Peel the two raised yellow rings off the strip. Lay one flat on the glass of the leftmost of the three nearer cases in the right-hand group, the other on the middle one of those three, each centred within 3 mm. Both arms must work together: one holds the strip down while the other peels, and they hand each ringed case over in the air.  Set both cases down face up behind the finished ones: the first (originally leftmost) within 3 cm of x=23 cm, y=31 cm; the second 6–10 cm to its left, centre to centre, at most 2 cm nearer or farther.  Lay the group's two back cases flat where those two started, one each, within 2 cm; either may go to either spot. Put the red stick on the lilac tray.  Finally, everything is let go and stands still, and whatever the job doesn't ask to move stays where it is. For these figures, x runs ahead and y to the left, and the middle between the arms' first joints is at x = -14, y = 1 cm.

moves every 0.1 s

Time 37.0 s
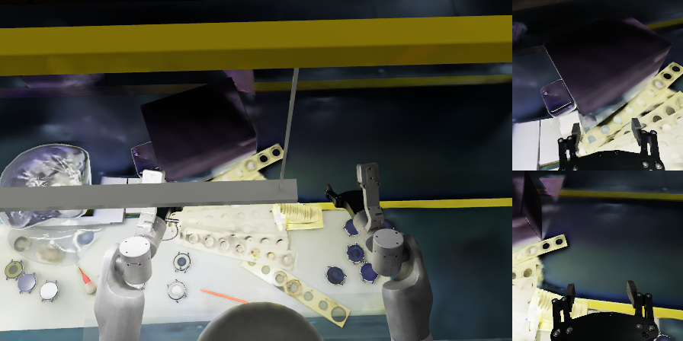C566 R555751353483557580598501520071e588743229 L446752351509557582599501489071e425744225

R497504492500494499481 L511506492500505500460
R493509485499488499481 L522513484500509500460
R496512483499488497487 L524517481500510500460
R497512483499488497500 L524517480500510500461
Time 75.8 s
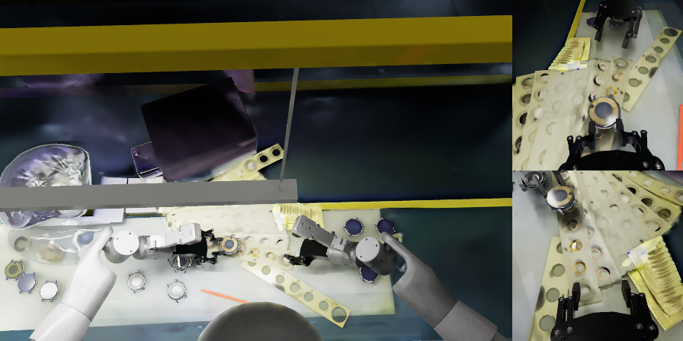C566 R525778319435571528540499592057e621716243 L476779320583554516519500402029e394720239

R525506496499511499500 L476503498500494501500
R525507494498511499500 L477504497499494501500
R532504499500516500500 L471502498500492500500
R525506496499511499500 L476504498500495501500
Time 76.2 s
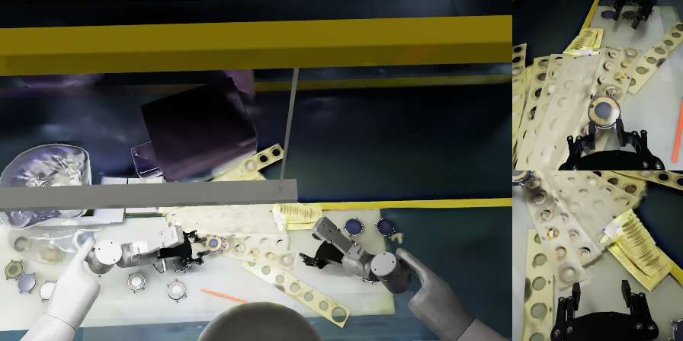C566 R536780319442571540557500582057e625710234 L466780320581554524528500404029e390716233

R525508494498511499500 L476504497499495501500
R532505499500516499500 L469503498499492501500
R524506495499511499500 L475504498499494502500
R523507493498511499500 L476504497500494501500
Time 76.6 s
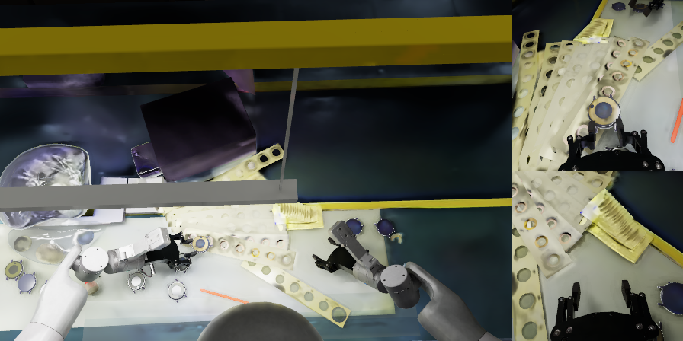C566 R546782318451572549571500571057e627705228 L457780320578554531536500407029e388712230

R532505499500516500500 L470503498500492500500
R523505496499511499500 L476504497499494501500
R523507494498511499500 L476503497500494501500
R531504498500516500500 L470502497500492501500
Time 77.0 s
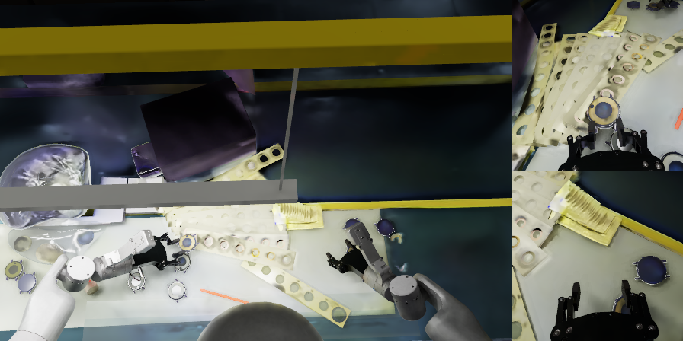C566 R557783318462571559584500555057e628701223 L448781320575553539546500411029e386707226

R523505496500511500500 L476504497499495502500
R522506494499511500500e496501481 L476504497499495501500
R531504499500516500500e493504476 L470503498500492500500
R522505497499512500500 L475504498499494501500
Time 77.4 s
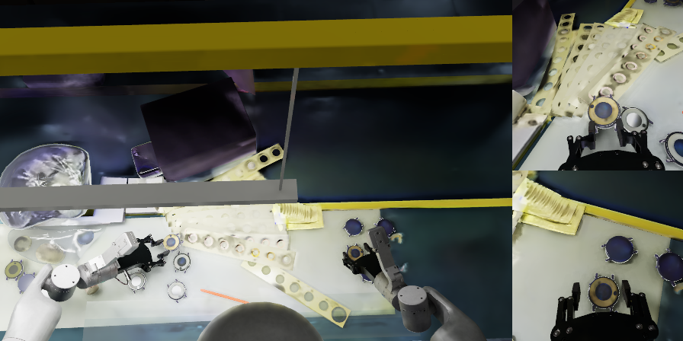C566 R568784317474572565592499538057e626700216 L438782319571554545554500416029e384703224

R507503497499504500500 L476505497499495501500
L471504498500493501500
L477504497500495502500
L484508497
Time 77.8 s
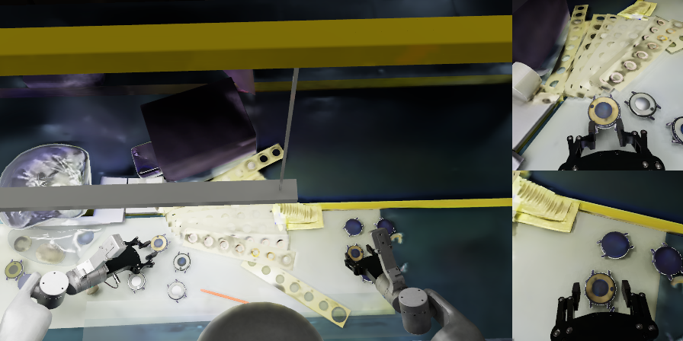C566 R569785317475572565593500536057e626701214 L429783319568554550559500419029e383701223

L484511499500499500500
L485511500
L489509500
L494505500
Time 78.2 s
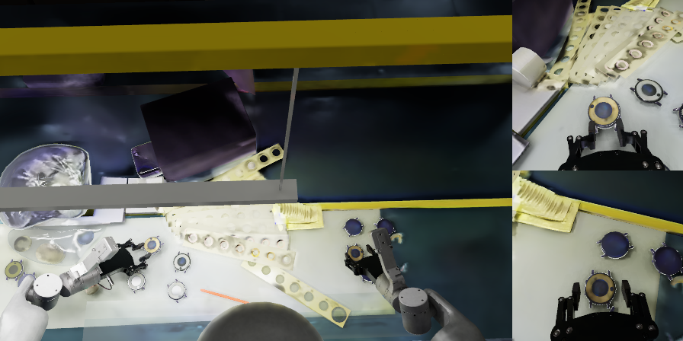C566 R569785317475572565593500536057e626700214 L425787319567554551560500420029e384704223

L496505500
L497506500
L497507500
L498505501
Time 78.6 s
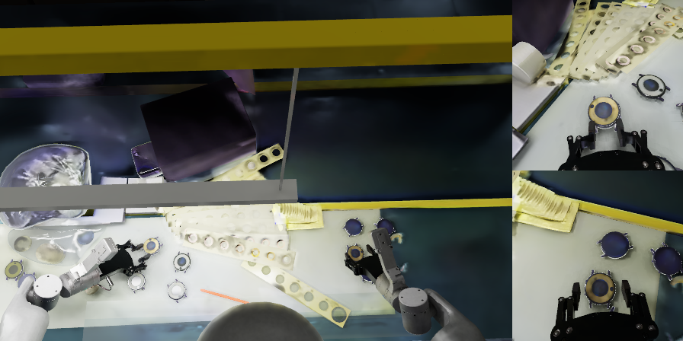C566 R569785317475572565593500536057e626700214 L424790319567554551560500420029e385706223

L498505501
L499506500
L499506500
L499503500
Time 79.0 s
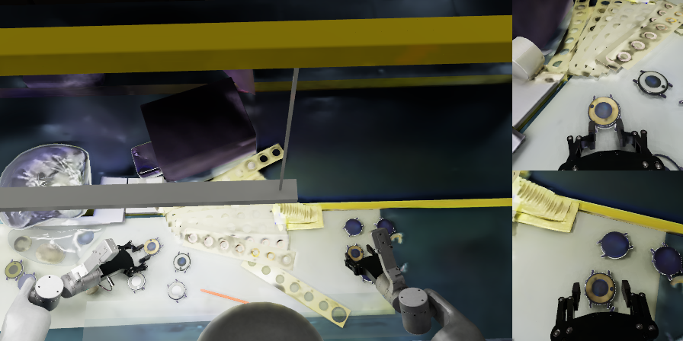C566 R569785317475572565593500536057e626700214 L423792319567554551560500420029e386707224

hold
hold
hold
L499500500500499501514
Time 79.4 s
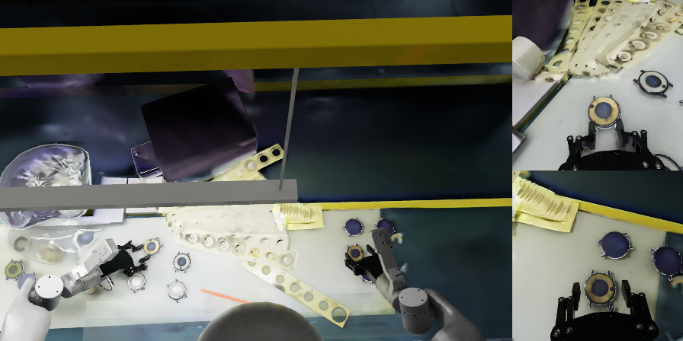C566 R569785317475572565593500536057e626700214 L423792319567554551560500420030e386708224

L500500500500499501511
L500500499499500500507
hold
L498500501
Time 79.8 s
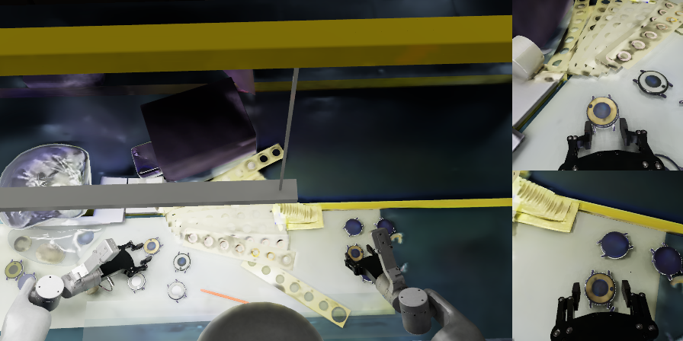C566 R569785317475572565593500536057e626701214 L423792319567554551560500420039e386707223

hold
R500506499 L500495500
R500511499 L500490500
R500509499 L500492499
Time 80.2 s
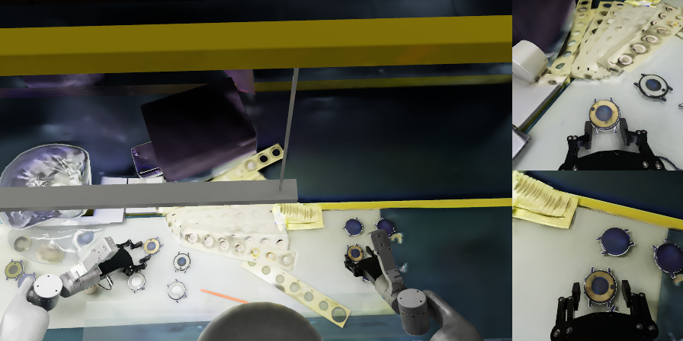C566 R569787316475572565593499536057e625702215 L423789319567554551561500421039e385705223

R499505501 L500494499
R499505501 L500494499
R499505501 L500493499
R499503500 L500495499
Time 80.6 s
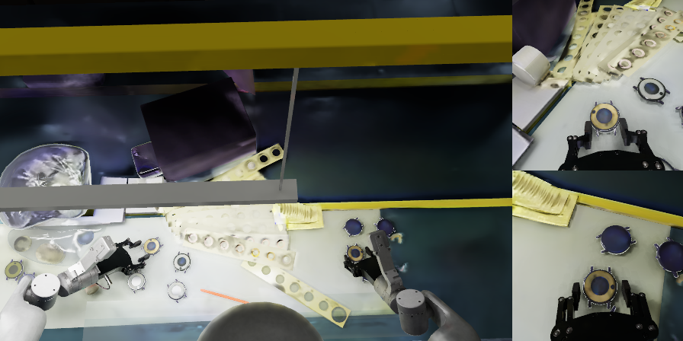C566 R569789316475572565593499536057e625703215 L423786319567554551561500421039e384703223

R499504500 L500498499
R499507500
R500505500
hold
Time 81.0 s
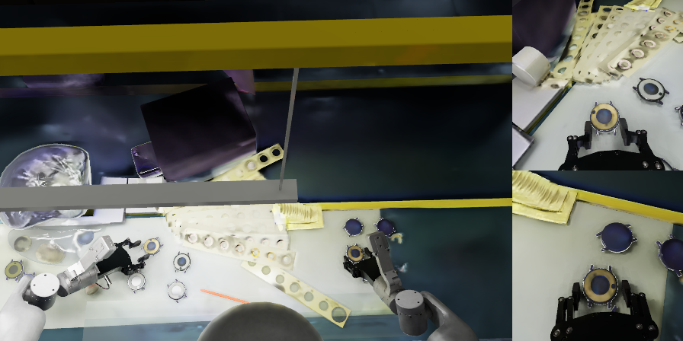C566 R569791316475572565593499536057e624704215 L423786319567554551561500421039e384702223

hold
R499500501500500501494
R499500501500500501494
R500500501500500500489
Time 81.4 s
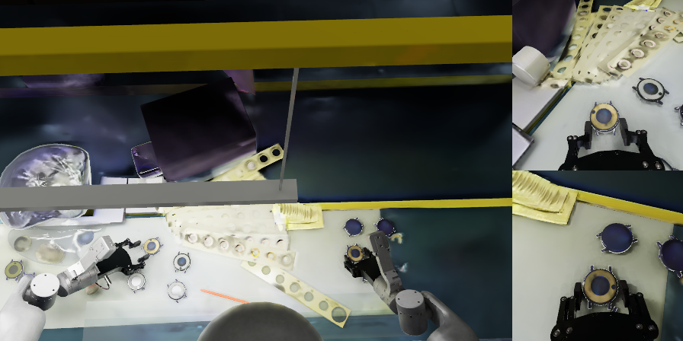C566 R569791317475572565593500536051e624704215 L423786319567554551561500421039e384702223

R500500500500500500489
R500501499500500500489
R500501499500500500489
R500501499500500500494
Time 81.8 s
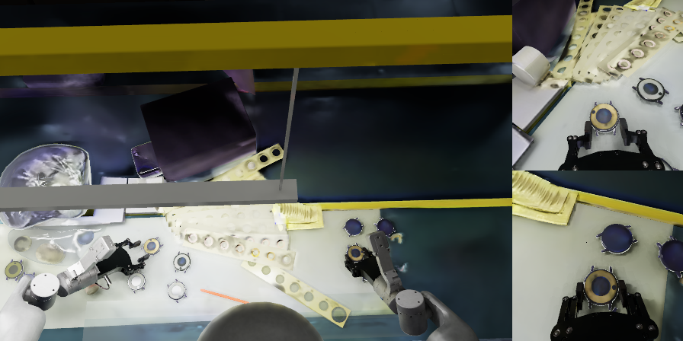C566 R569791317475572565593500536048e624704215 L423786319567554551561500421039e384702223

R500501499500500500494
R500501499500500500494
R500501499500500500504
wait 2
R500493500 L510490500500502500500
R500485500 L520480501
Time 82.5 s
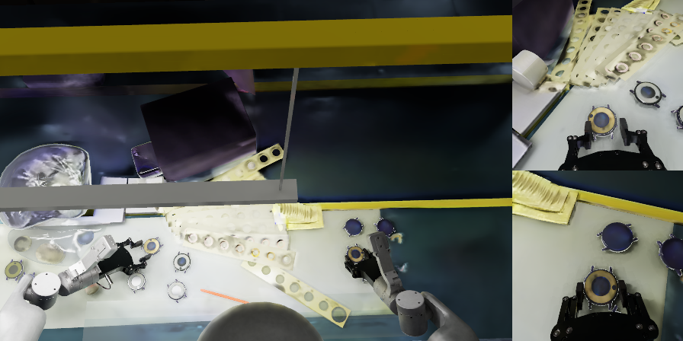C566 R569790316475572565593501536048e625703215 L426784319567554550560500420039e383701223

R496483502500497500500 L529483502501506500500
R492487501500494499500 L535493500500510500500
R491489502501494499500 L533496504500508500500
R485491503501491500500 L534495505501508499500
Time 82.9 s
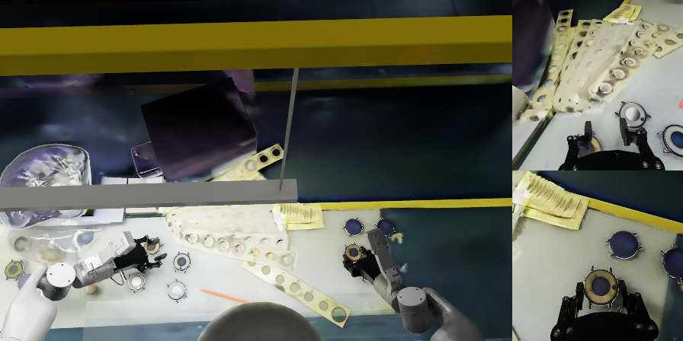C566 R565786316470572562590501543048e627700217 L438781319572555542550500414039e383702225

R480494503501488500500 L537495504501510499500
R480494504501487500500 L536495504501509499500
R480494505501487500500 L536494505501508499500
R480494505502487499500 L537495504501509499500
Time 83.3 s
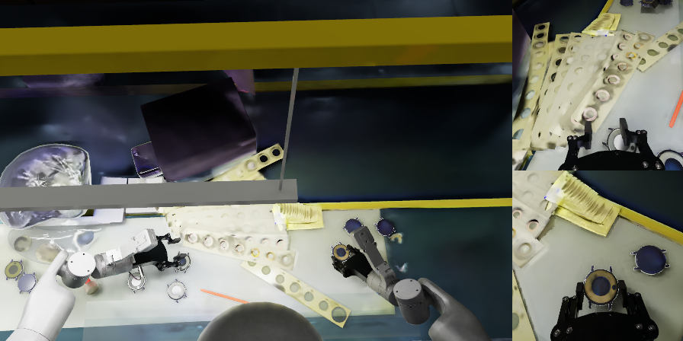C566 R557785316459572555581501559048e628700222 L452779319577555532539500408039e386708228

R481493506502488500500 L536495505501509499500
R480493506501487500500 L536495505501509499500
R480493506501486499500 L538494504501510499500
R481492507502488500500 L536494504501509499500
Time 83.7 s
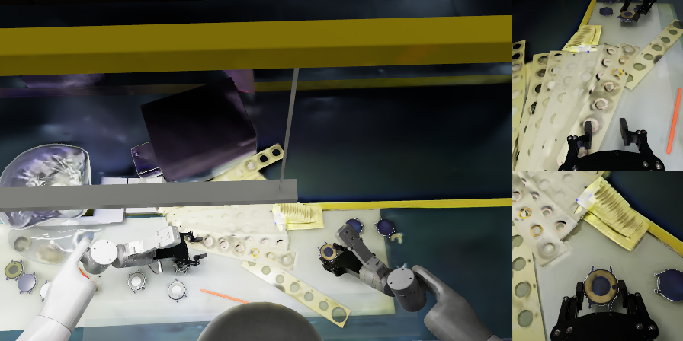C566 R548784316449573546568501573048e628703228 L466778319581555522526500403039e390715234

R480492507502488500500 L536494505501509499500
R478494505501487500500 L537495504500509500500
R479492507502488501500 L535495505500508499500
R480492508502488501500 L536495504501509499500
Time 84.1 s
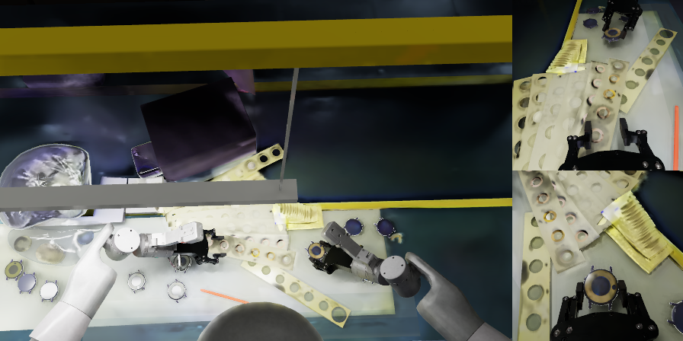C566 R540783316441573536553501585048e626707234 L480777319583555511514499401039e395721241

R478493506502487500500 L537496504501510500500
R479492507502488500500 L536495504501509499500
R475491507501486501500 L520496504501505499500
R471492506501483501500 L507499502
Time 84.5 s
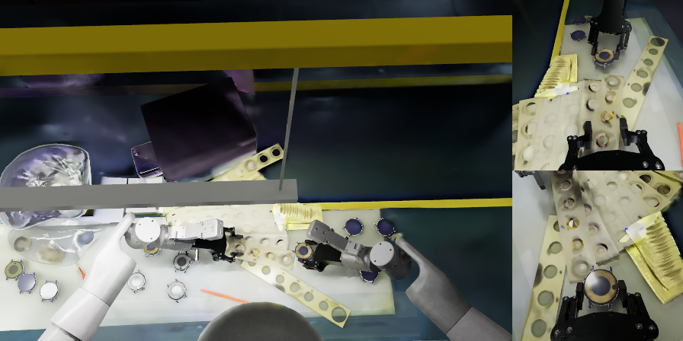C566 R531782316435573522534502594048e623713241 L490775320584554503504500400039e400725248

R468490508502482501500
R467489508502482501500
R467489508502481501500
R467489508502481502500
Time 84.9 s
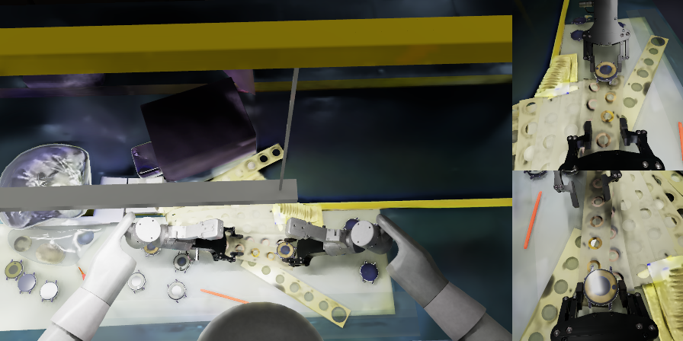C566 R518780317431573503507502600048e616719254 L490776320584554503504500400039e400725248

R469489509503483502500
R473491507502486501500
R478492505501489501500
R482494505502494501500 Le496495503
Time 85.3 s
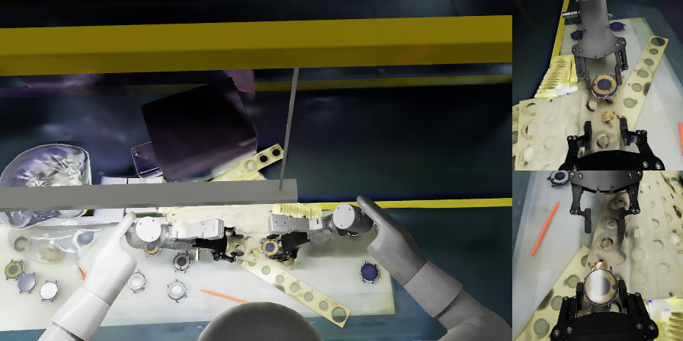C566 R509778318431572491489501599048e608722265 L491775320584554503504500400039e400725249

R485496504502498500500 Le496495503
R488497502 L497500500
R491497502501499501500
R492497502
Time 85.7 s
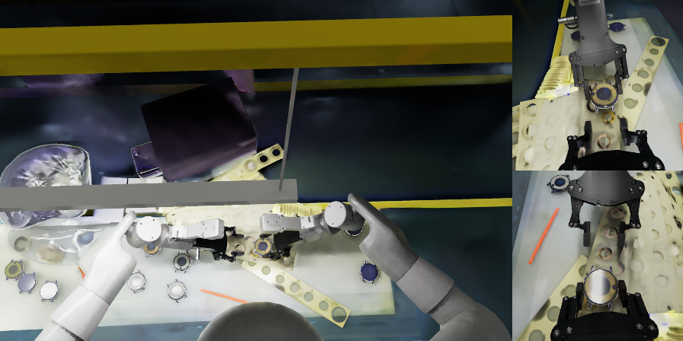C566 R504778318431572491487500599048e606724267 L491775320584554503504500400039e400724249

R492498501
R492498501500499500500e497497508
R493498502e497496509
R497497504
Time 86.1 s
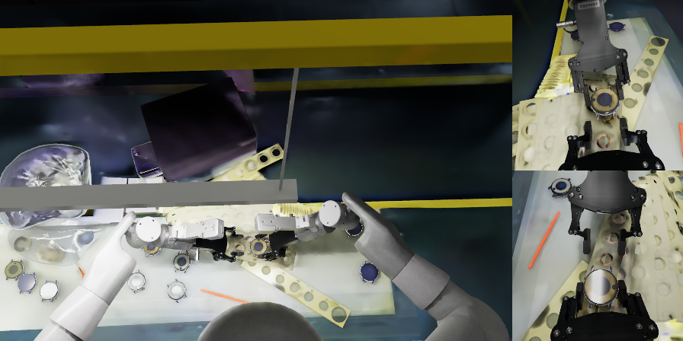C566 R502778318431572489486501599048e605723269 L491775320584554503504500400039e399724249

R499497503
R500498502
R500498502
R500498502
R500498502
R500498501
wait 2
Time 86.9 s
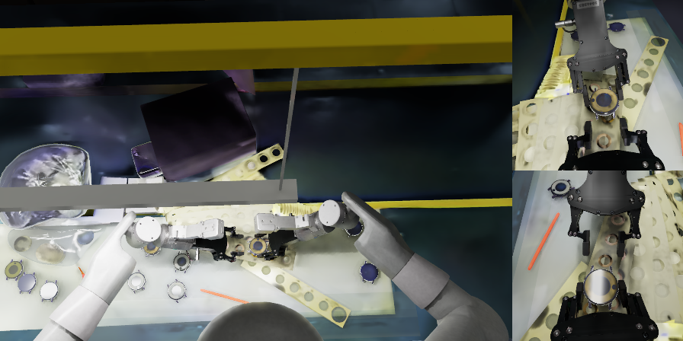C566 R501777318431572490486500599048e604723269 L491775320584554503504500400039e399724249

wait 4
L504503500
L508506500
L510507500
L508505500
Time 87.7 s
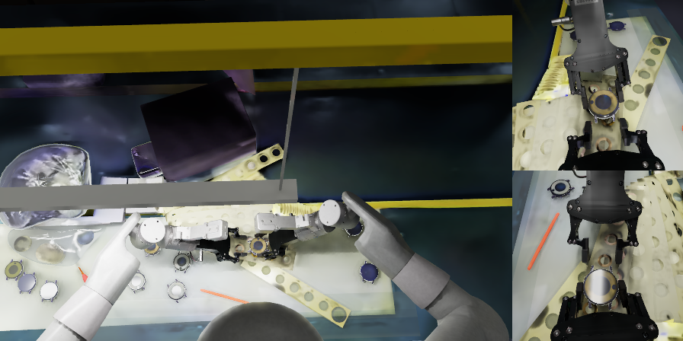C566 R501777319431572490486500599048e605723269 L493777320584554503504500400039e401725250

L506504500
L507503501
L508502501
L508501501
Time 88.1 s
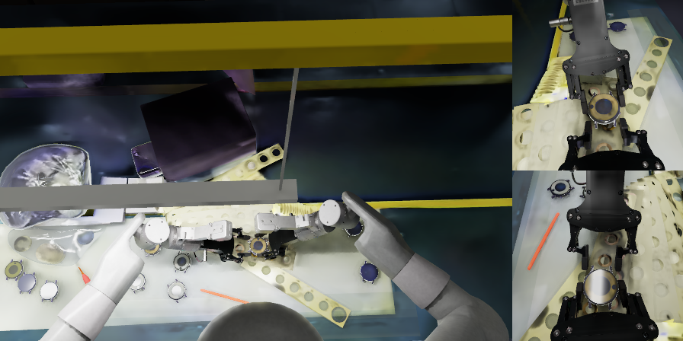C566 R501777319431572490486500599048e605723269 L495778320584554503504500400039e402726250

L506501500
L504500500
L502500500
L502500500500500500494
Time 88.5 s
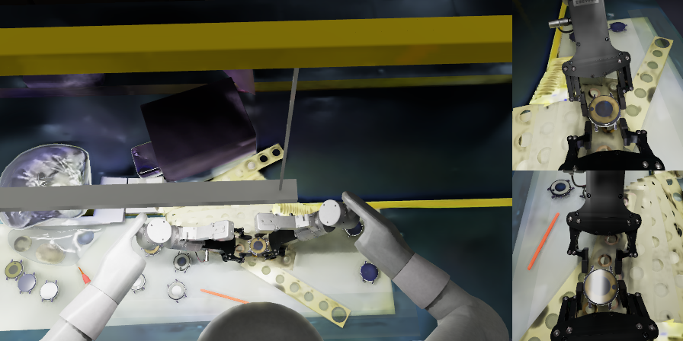C566 R501777319431572490486500599048e605723269 L496778320584554503504500400038e402726251

L502500500500500500494
L502500500500500500489
L501500500500500500489
L501500500500500500489
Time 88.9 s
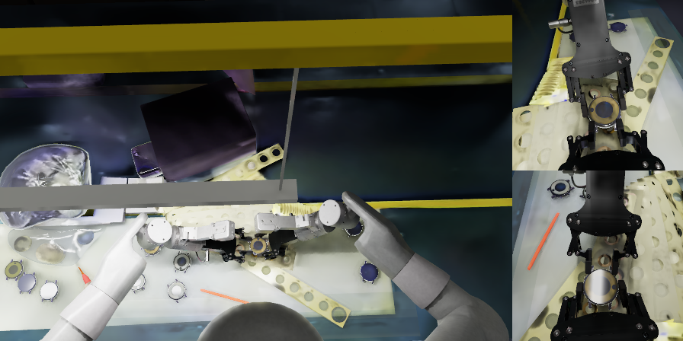C566 R501777319431572490486500599048e605723269 L496778320584555503504500400029e402727251

L501500500500500500489
L500500500500500500494
L500500500500500500494
L500500500500500500494
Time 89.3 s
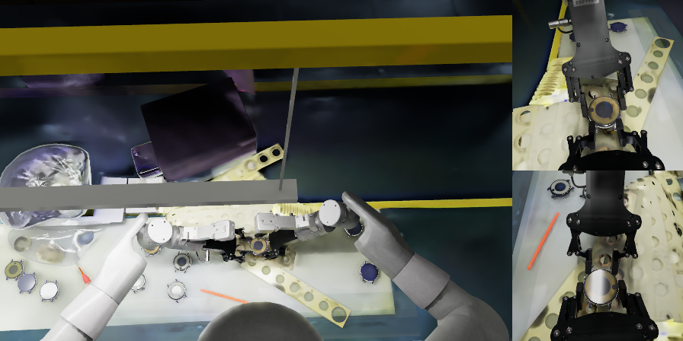C566 R502777319431572490486500599048e605723269 L497778320584555503504500400029e403727251

L500500500500500500504
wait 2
R499500500500500500514
R499500500500500500510
R500500500500500500506
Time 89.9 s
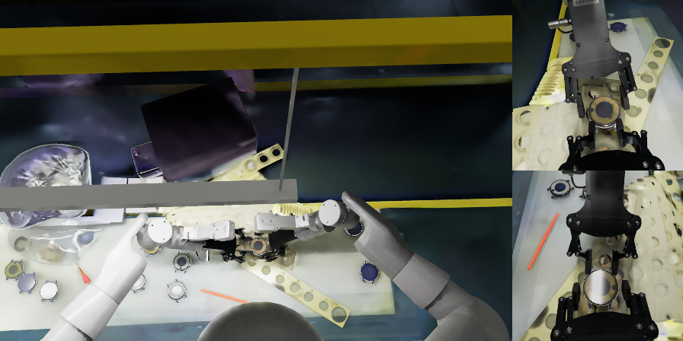C566 R501777319431572490486500599057e605723269 L497778320584555503504500400029e402726251

hold
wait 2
R509500502 L491500499
R518500504 L481500498
R529503507500499500500 L471502499499497500500
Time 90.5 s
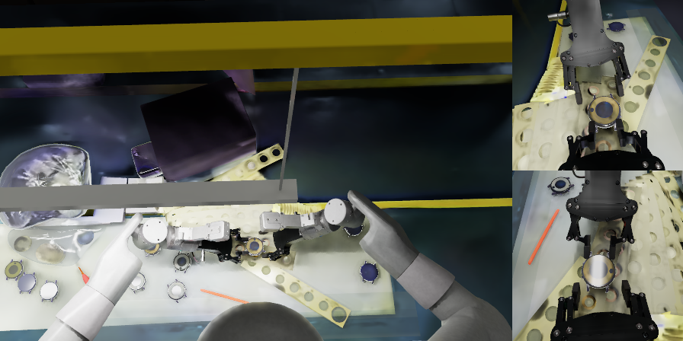C566 R506777319431571490485500599057e607722268 L493778320584554503504500400029e401725249

R535505509 L468503499499495501500
R524504507500500499500 L478503499500497501500
R523504507500499499500 L481502499500497500500
R529504509500497500500e510486502 L476502498500495500500
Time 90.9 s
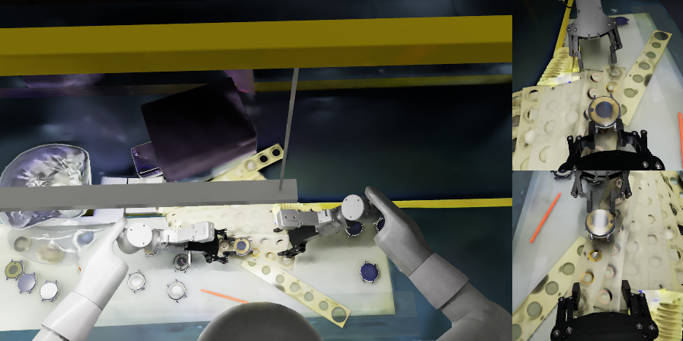C566 R516778322431571488483500599057e611718267 L484778320584554508509500400029e397722245

R532505512e511484503 L474503499500494501500
R534505512500498498500 L475502498499495501500
R535505511 L474502498500495500500
R531505511500499499500 L475502498500495500500
